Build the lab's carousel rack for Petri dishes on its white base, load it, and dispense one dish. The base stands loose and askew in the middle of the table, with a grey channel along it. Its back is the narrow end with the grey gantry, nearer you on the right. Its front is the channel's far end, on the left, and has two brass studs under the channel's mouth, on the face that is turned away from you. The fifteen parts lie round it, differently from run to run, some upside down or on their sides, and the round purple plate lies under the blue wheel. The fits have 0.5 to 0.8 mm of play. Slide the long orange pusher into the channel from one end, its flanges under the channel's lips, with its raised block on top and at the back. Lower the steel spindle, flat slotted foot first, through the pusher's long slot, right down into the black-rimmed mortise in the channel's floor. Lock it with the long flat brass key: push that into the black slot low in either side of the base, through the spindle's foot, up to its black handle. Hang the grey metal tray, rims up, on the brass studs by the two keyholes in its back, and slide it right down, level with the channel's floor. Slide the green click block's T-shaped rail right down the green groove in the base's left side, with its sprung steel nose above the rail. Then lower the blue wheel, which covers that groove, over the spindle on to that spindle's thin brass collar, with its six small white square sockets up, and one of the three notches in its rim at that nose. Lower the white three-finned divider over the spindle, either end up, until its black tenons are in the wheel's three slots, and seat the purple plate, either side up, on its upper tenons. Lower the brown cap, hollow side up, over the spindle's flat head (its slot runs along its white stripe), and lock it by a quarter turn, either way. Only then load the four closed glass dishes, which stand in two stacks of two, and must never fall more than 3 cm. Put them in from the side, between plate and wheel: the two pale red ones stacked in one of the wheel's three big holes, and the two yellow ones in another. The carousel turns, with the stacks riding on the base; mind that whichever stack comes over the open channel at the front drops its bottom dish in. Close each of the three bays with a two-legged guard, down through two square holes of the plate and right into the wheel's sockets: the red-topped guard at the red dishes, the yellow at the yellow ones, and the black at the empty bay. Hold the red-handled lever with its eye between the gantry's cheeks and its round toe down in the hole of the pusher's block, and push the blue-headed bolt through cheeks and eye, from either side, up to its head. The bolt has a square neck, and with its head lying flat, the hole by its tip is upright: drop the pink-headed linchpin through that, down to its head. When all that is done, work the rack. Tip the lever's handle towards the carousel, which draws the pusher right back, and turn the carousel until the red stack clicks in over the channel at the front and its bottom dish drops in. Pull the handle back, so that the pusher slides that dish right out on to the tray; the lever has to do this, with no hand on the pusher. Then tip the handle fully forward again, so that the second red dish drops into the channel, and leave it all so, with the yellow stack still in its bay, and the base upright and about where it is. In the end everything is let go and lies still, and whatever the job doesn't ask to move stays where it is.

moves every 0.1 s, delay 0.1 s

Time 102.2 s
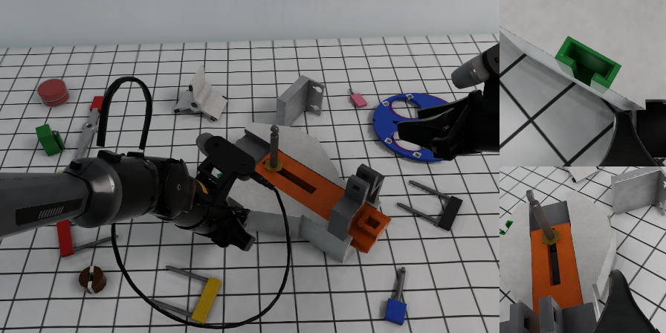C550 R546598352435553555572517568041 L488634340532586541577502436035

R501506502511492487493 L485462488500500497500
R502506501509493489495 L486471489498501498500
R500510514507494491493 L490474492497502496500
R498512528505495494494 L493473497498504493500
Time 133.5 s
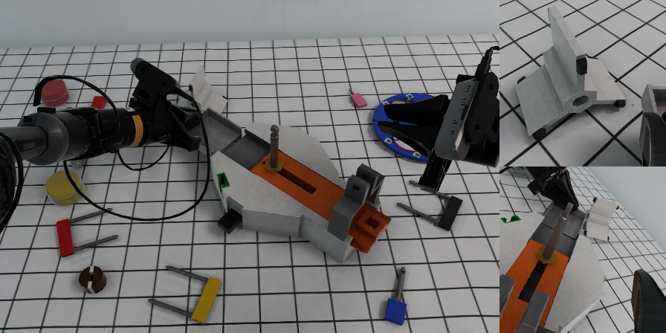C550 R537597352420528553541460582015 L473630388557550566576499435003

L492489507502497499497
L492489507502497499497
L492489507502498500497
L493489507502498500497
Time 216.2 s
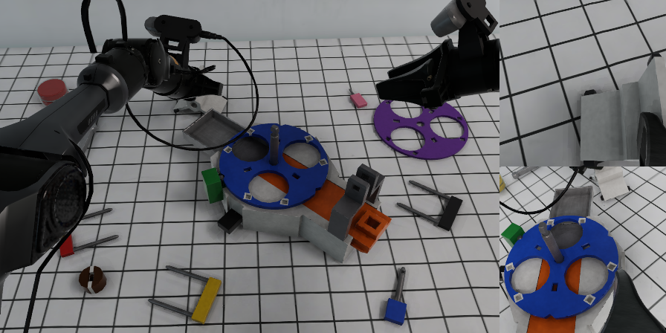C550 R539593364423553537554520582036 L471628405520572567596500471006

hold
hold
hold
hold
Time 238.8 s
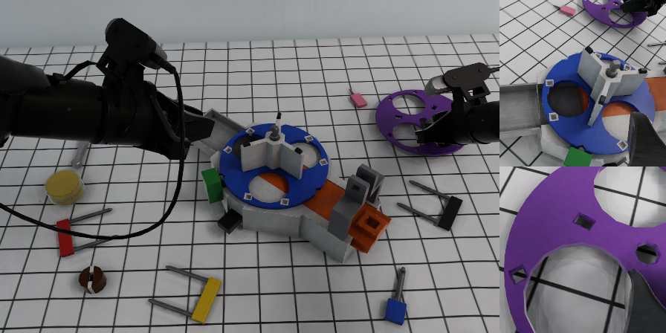C550 R572635389476571566594500535023 L483591344571555545562483423017

R453438485501489502490
R449441479500488501490
R449445475500488500490
R450448472500488499490
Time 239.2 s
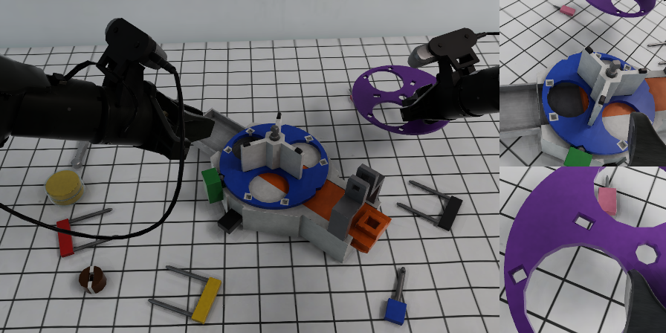C550 R555617384466570563588502547023 L483591344571555545562483423017

R455457474500490499490
R460465476500491499490
R465470479500492499490
R476478484500494500490
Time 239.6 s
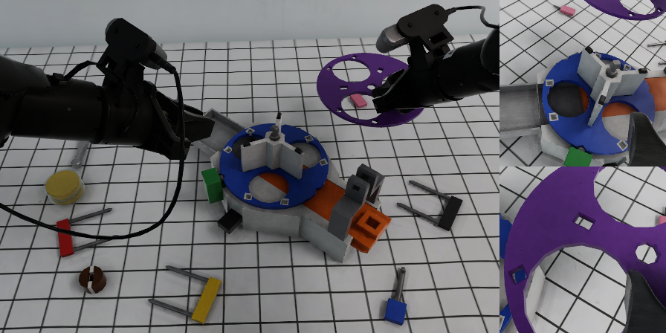C550 R542607376460571558583501556023 L483591344571555545562483423017

R475480485501494500490
R472481484501494500490
R466480481501492499490
R472482484501494499490
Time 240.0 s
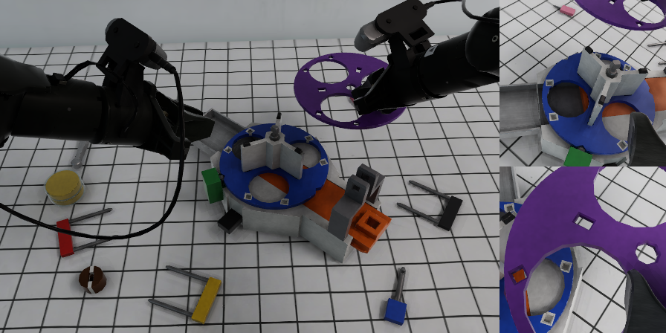C550 R531603370455571554578502563023 L483591344571555545562483423017

R472485484501493500490
R469488483501493500490
R466489481501492500490
R472489484502494500490
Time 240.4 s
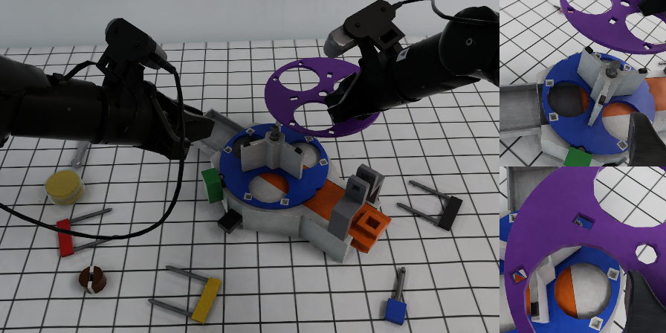C550 R521601365451571550572502569023 L483591344571555545562483423017

R476492486502494500490
R480495489502495501490
R482497490502496501490
R484499492502497500490
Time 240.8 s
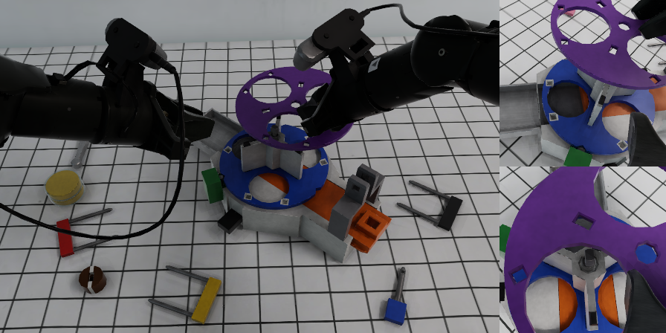C550 R513601360448571546567501574023 L483591344571555545562483423017

R486499493501497501490
R492498496
R496501499
R497504499
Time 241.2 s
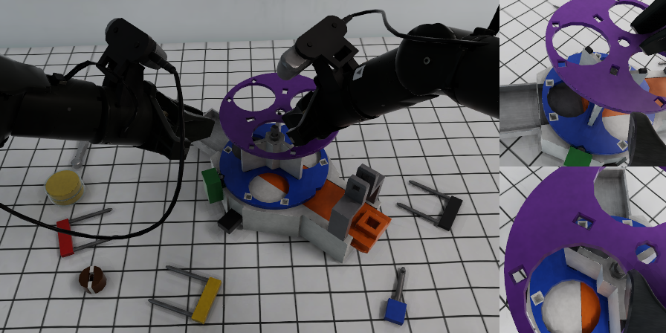C550 R509601358446571545565501576023 L483591344571555545562483423017

R498506500
R497508499
R496507499501500500490
R497506499
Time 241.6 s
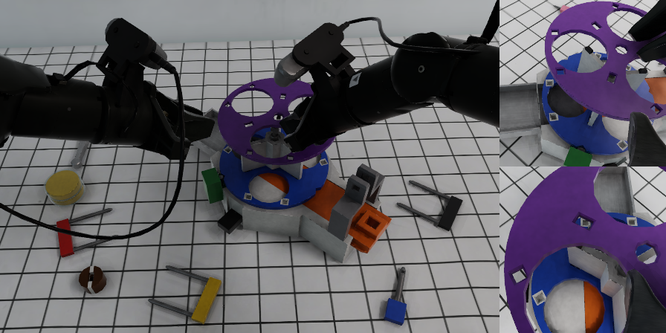C550 R508604357446571545565501576023 L483591344571555545562483423017

R498503500
hold
R500499501
R501498501
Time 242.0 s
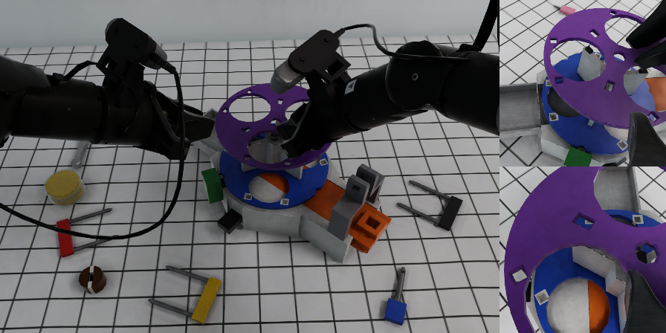C550 R508605357446571545564501576023 L483591344571555545562483423017

R501498501
R500498501
R500498501
hold
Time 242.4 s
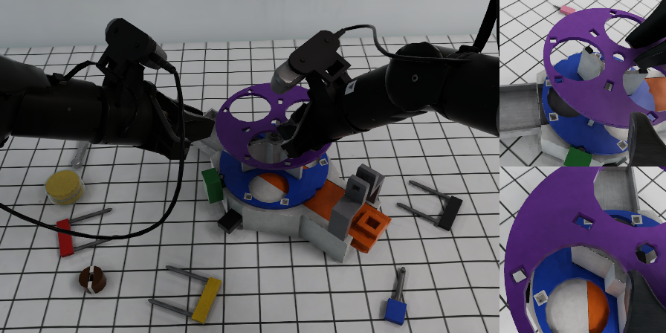C550 R508605357446571545565501576023 L483591344571555545562483423017

hold
hold
R500500500500499501505
R500501499
hold
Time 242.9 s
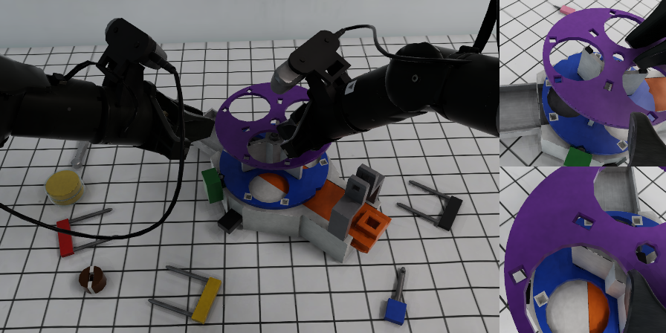C550 R507605356445570545564501577023 L483591344571555545562483423017

hold
R500501501
R501502501
R501504501
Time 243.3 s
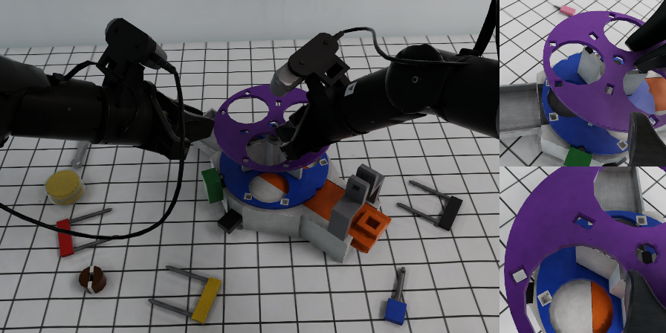C550 R507605356444570545564501577023 L483591344571555545562483423017

R501505501
R501507501
R501509501
R501508501
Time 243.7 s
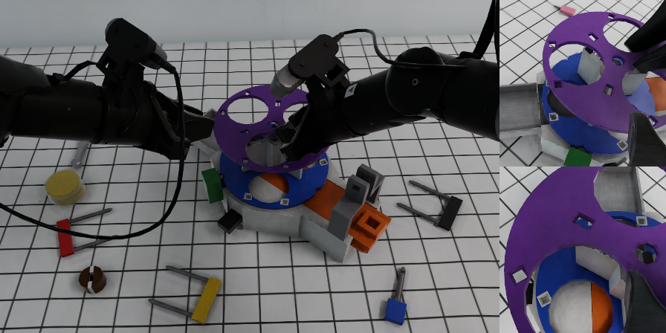C550 R507606356444570545564501577023 L483591344571555545562483423017

R501507501
R501505500
R501505500
R501505500
R501505500
R501505500
R501505500
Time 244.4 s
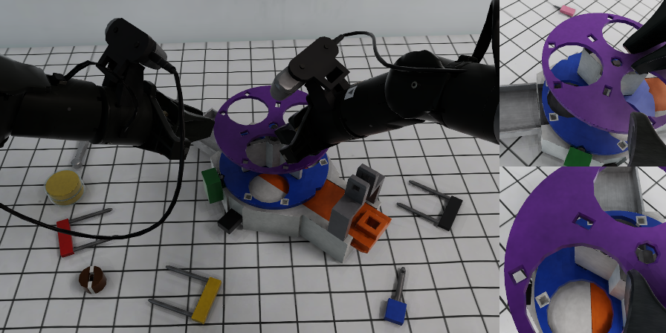C550 R507606357444569545564501577023 L483591344571555545562483423017

R501504500
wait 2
R501501500
R502500501499500499500
R502502501
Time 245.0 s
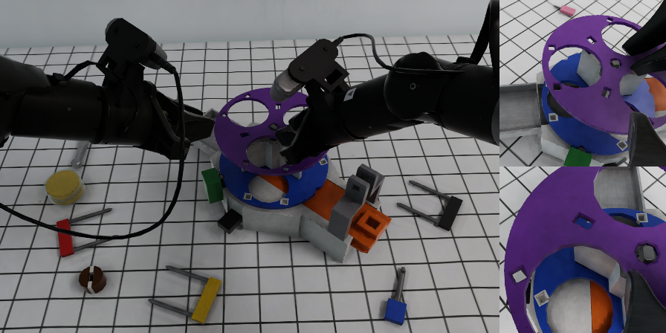C550 R507608357445570545564501577023 L483591344571555545562483423017

R502502501
R501501501
R500502501
R501501501501501500500
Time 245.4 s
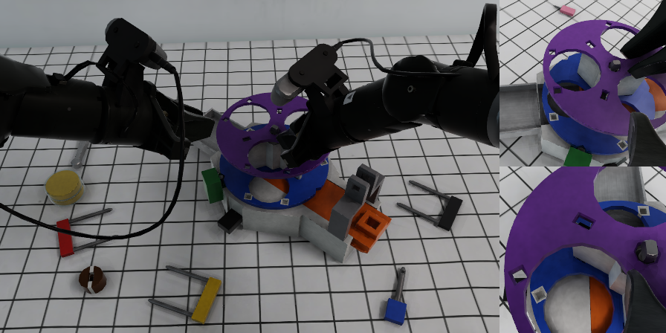C550 R508610357445571544564502577023 L483591344571555545562483423017

R502500501
R500498501
R498497499
R497497500
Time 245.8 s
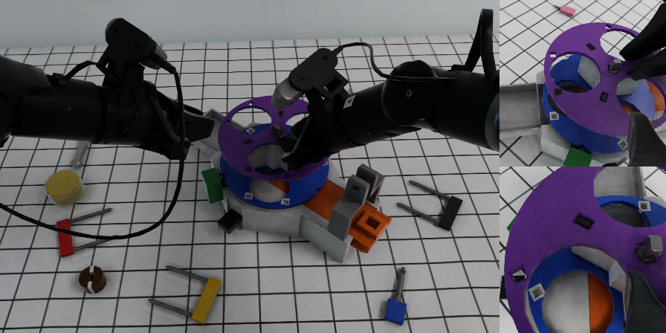C550 R508611357446571544564501576023 L483591344571555545562483423017

R497497501
R499497502
R501497502
R500500501
R498503500
R499503500
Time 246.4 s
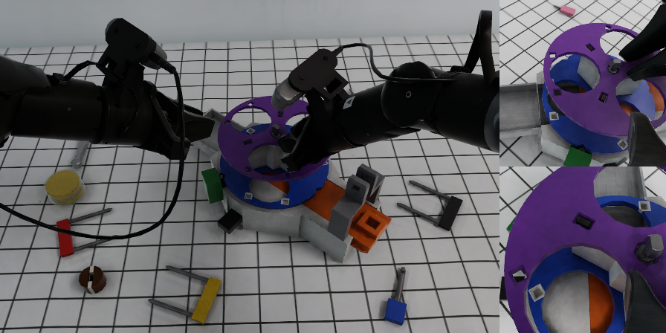C550 R508611357445571545565502576023 L483591344571555545562483423017

R499502500
hold
hold
hold
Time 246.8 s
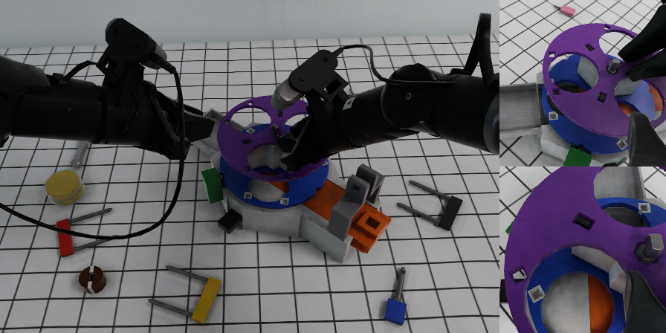C550 R508611357445570545565501576023 L483591344571555545562483423017

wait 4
R500501499500499500514
R500501500500499500512
R500501500500500500508
R499497500
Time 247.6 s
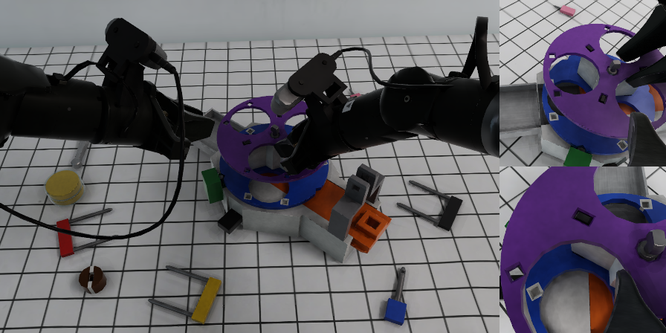C550 R508612357445571545564501577034 L483591344571555545562483423017

R499497500
R500498500
R505488496 L496508496499503504500
R509478493 L493515493498505508500
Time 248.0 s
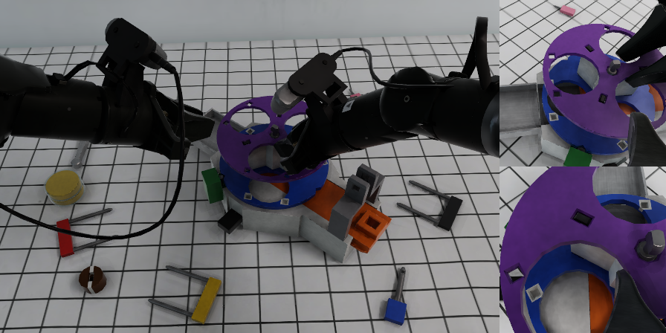C550 R508612357445571545565501576034 L483591344570555545562483423017

R518471492499499499500 L484524487495509513500
R527469493498499498500 L477530483492511517500
R537480499495498498500 L472532482490511517509
R542489505494498499500 L470532482489509516509
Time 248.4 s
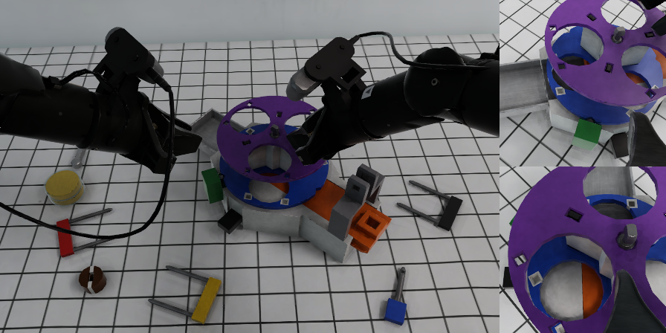C550 R515605355446572544565502576034 L477597341565567536557489418021

R541495508495497499500 L471529484489507514505
R538496510496497503500 L470530484488506513506
R535496511497496507500 L467532483488505514506
R532497511497496509500 L468531483488505513500
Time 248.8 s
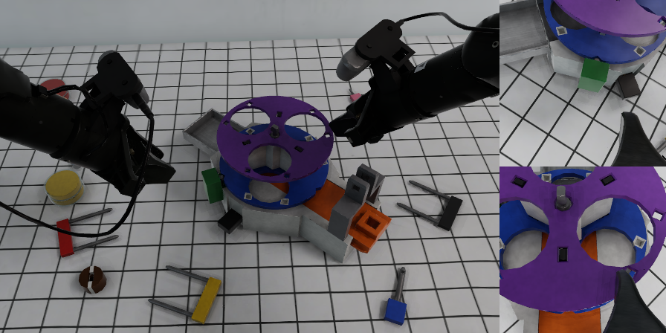C550 R528604359446574540564506577034 L469604337557578526553489416029

R523500507499495511500 L467532481488505513507
R514501503500494512500 L467532480488505513507
R508502501500493513500 L466533479488505513500
R503502498499495510500 L476526483490503509500
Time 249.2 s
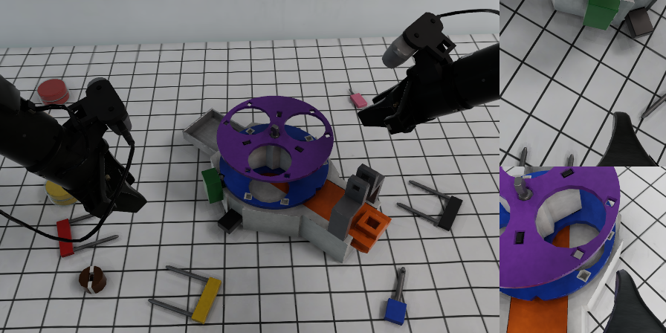C550 R537604364436567538561513578034 L457613332545588514550488415037

R501502497500495510500 L477527479490504509507
R500501497502495510500 L475529475489506511507
R501500498502495511500 L471532472489507512500
R503498499502496510500 L471530472490509514507
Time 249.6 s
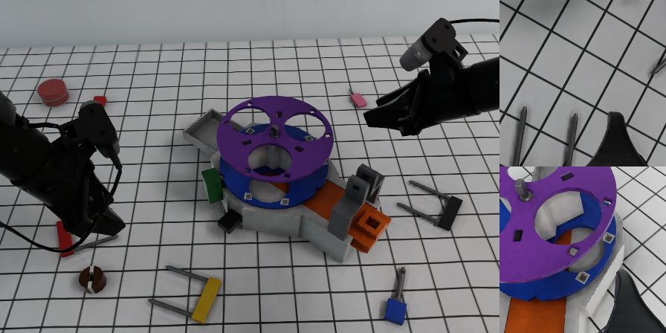C550 R538606364429560537557518580034 L450620328536593506549487414043

R503496499502497508500 L475526474491511513506
R503495499503497507500 L479522477493511512500
R501496498502498505500 L486517483494508508500
R499497497500498504500 L489513484497511510500
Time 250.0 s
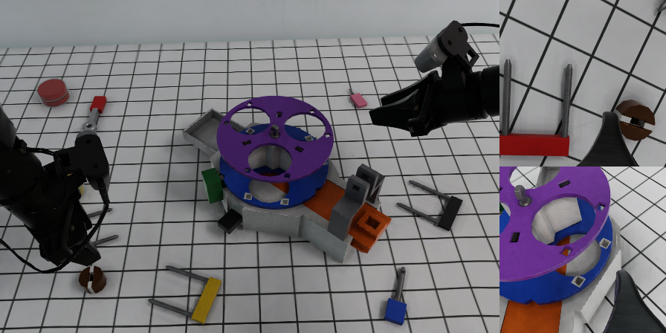C550 R540605365425555538555519581034 L443624322526597498543487411049

R498498496499498503500 L490510485498515512500
R498498496499498502500 L493508487499513510500
R498497496499498502500 L494504491501514510500
R498498496499498502500 L496502494503516511500
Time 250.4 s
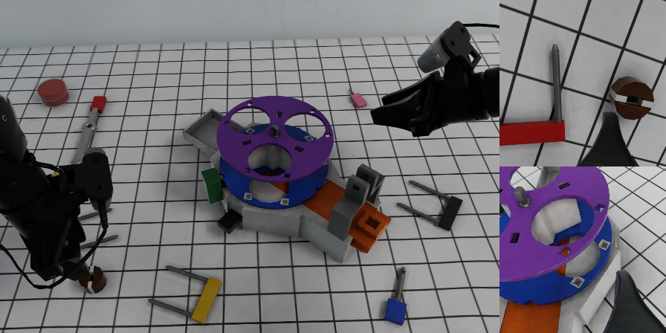C550 R540605365424554537554519582034 L441626319515599495532490406049

R498498497 L498502496504517512500
R499498499 L500504497505517511500
R499499500 L500507497503512508500
L500510497502508505500
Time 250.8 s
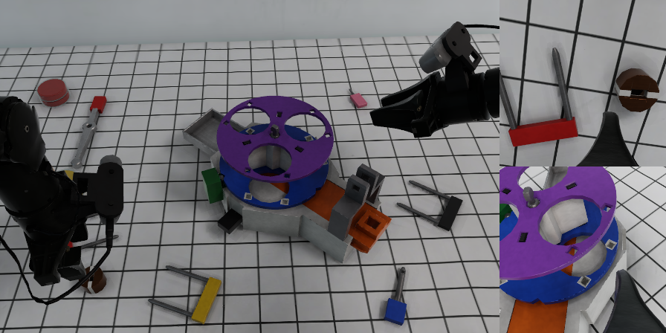C550 R539605364423553536553521582034 L441626319504600499517499402049

L500512497500506504500
L500512496500505503500
L499510496499504503500
L499509495498503502500
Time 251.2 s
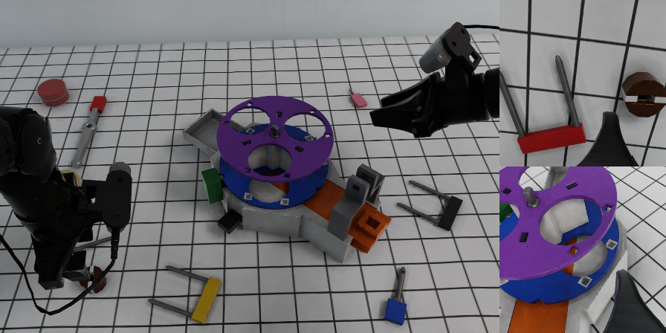C550 R539605364423553536553521582034 L442628320502600502514502401049

L498507495498502502500
L499507494498502502500
L499507494497502502500
L499507494497502502500
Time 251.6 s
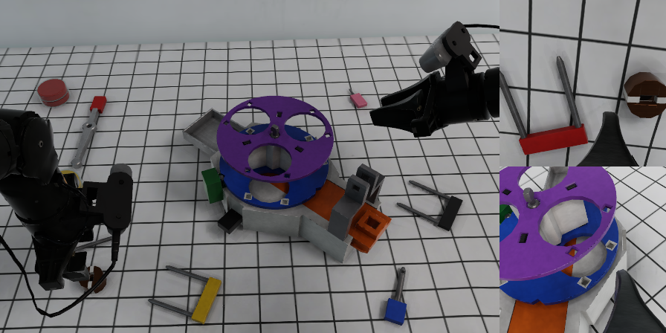C550 R539605364423553536553521582034 L442628320501600502513502401049

L499506495
L499504496
L499502498
hold
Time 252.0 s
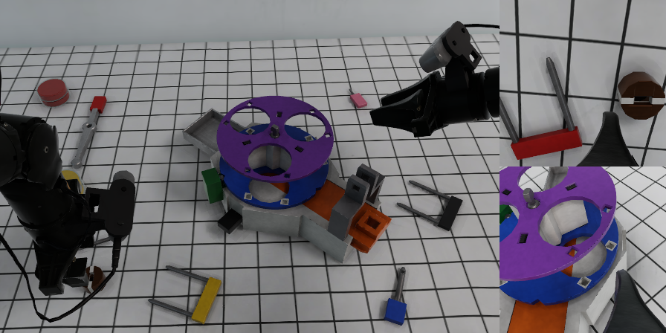C550 R539605364423553536553521582034 L441630319500600500511500401049

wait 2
L500510500
L500518500
L500521500
L500519501
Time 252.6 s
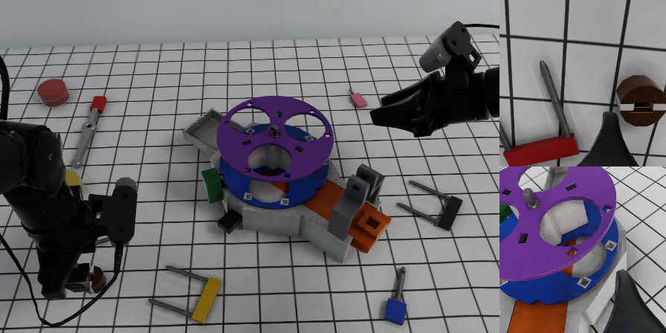C550 R539605364423553536553521582034 L441634318500600499511499401049

L500515502
L500512502
L501510502
L500508502
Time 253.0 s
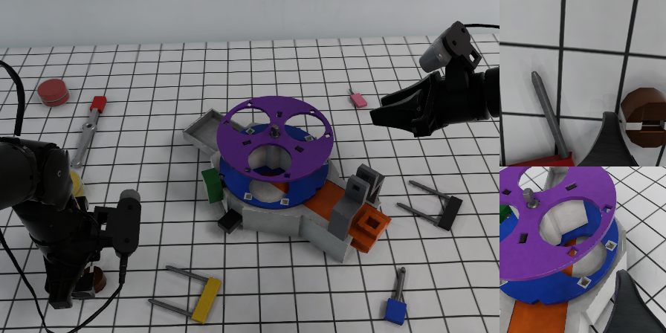C550 R539605364423553536553521582034 L441638318500600499511499401049

L500508502
L500508501
L500509501
L500506501
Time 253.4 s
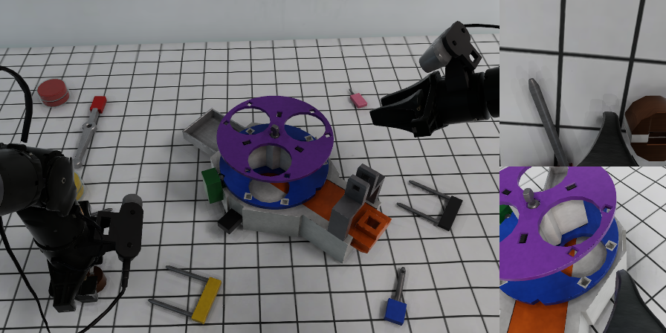C550 R539605364423553536553521582034 L441641318500600499511499401049

L500503501
hold
hold
hold
